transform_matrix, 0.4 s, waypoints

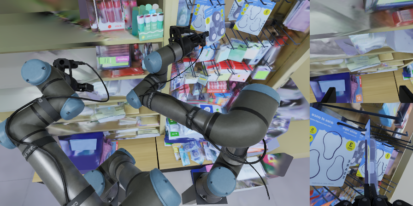R 554 -235 1155, 59 -81 2, -75 -54 38, 3. L 374 344 996, 49 -1 -87, -2 -100 0, 88. Camera -120 8 1615, 55 -1 -83, -2 -100 -1
right matrix: 0.292 -0.754 0.588 0.554 0.240 -0.537 -0.808 -0.235 0.926 0.378 0.024 1.155; gripper: 0.003
left matrix: 0.874 -0.019 0.486 0.374 -0.018 -1.000 -0.007 0.344 0.486 -0.003 -0.874 0.996; gripper: 0.088

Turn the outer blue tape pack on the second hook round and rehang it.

right matrix: 0.193 -0.733 0.653 0.574 0.205 -0.620 -0.757 -0.235 0.960 0.280 0.031 1.145; gripper: 0.000
